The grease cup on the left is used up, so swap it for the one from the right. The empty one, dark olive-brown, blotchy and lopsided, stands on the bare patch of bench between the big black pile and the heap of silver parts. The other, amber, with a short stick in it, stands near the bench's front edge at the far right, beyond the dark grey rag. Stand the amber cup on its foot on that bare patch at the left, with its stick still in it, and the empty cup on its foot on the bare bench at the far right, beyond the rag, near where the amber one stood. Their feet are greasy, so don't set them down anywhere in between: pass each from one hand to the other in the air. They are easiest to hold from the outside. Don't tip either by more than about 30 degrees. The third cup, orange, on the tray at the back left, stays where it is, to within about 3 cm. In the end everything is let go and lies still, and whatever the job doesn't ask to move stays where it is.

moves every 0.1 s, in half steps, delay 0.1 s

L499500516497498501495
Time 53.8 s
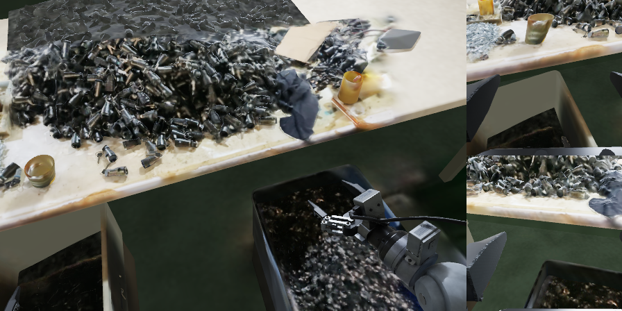C553 R549662352450526582585501552099e602674206 L385665300494525597600501506098e424679152

L497500533497496503495
L497500554496494505500e426490530
L496502568494492506500e407486543
L498504561492494506500
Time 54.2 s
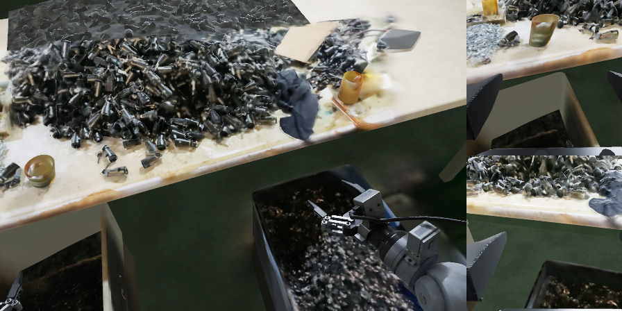C553 R549662352450526582585501552099e602674206 L384665308489527596599504510094e415678157

L500502561492494504500
L496502568492492506500e405472563
L496502575492492506500e387448565
L495504547494496506500
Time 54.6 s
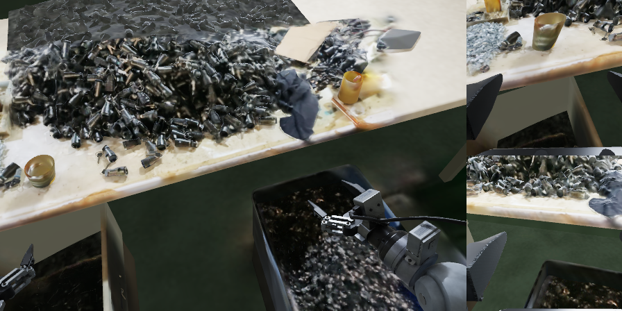C553 R549662352450526582585501552099e602674206 L384665322483533593599508515094e398676170

L495504547494496504500
L491504563492492504500e426456576
L492502573492492506500e420446591
L492500548494494506500
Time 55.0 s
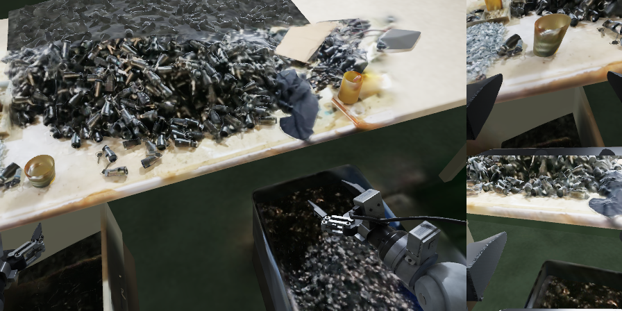C553 R549662352450526582585501552099e602674206 L383666333478537590598512519094e383668183

L494500549494494504500
L493504563492492504500e458460585
L488502572492492506500e456450597
L488498549494494504500
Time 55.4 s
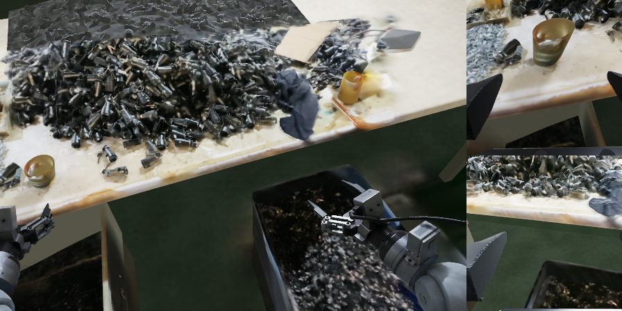C553 R549662352450526582585501552099e602674206 L383666345473541587596516522094e374661199

L490500543494494504500
L493504544492494504500e485470563
L493502544495494503500e486468559
L490498537497494503500
